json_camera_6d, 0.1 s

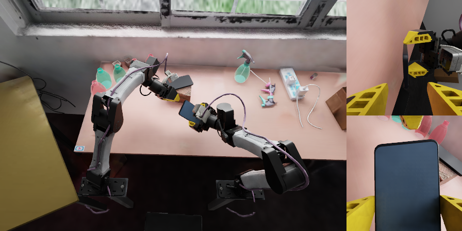R 106 -2 949, -68 -29 68, 49 -86 13, 77. L 9 -77 921, 81 50 29, 31 4 -95, 50. Camera 943, 2 -51 -86
{"right": {"position": [0.106, -0.002, 0.949], "rotation": [-0.546, -0.419, -0.725, 0.492, -0.861, 0.127], "gripper": 0.077}, "left": {"position": [0.009, -0.077, 0.921], "rotation": [0.489, -0.864, 0.124, 0.315, 0.042, -0.948], "gripper": 0.050}}

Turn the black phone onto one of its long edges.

{"right": {"position": [0.107, -0.003, 0.948], "rotation": [-0.548, -0.422, -0.722, 0.495, -0.860, 0.126], "gripper": 0.036}, "left": {"position": [0.009, -0.077, 0.923], "rotation": [0.488, -0.864, 0.126, 0.318, 0.041, -0.947], "gripper": 0.050}}
